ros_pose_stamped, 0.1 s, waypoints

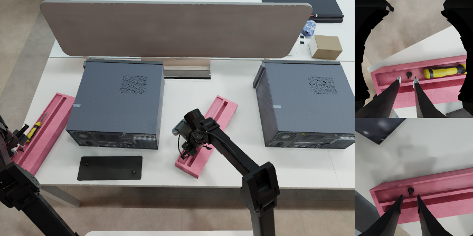R 398 -68 68, 16 19 -97, 75 -66 -1, 29. L 390 648 69, 12 22 -97, 88 -47 0, 30. Camera -4 -2 999, 50 -1 -86, 0 -100 1
right_pose: {position: {x: 0.3980, y: -0.0685, z: 0.0683}, orientation: {x: -0.906, y: -0.406, z: -0.112, w: 0.053}}
right_gripper: {position: 0.0293}
left_pose: {position: {x: 0.3903, y: 0.6481, z: 0.0687}, orientation: {x: -0.851, y: -0.510, z: -0.108, w: 0.064}}
left_gripper: {position: 0.0299}

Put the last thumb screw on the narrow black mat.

right_pose: {position: {x: 0.4039, y: -0.0638, z: 0.0532}, orientation: {x: -0.906, y: -0.403, z: -0.119, w: 0.054}}
right_gripper: {position: 0.0257}
left_pose: {position: {x: 0.3942, y: 0.6538, z: 0.0534}, orientation: {x: -0.850, y: -0.510, z: -0.112, w: 0.067}}
left_gripper: {position: 0.0265}
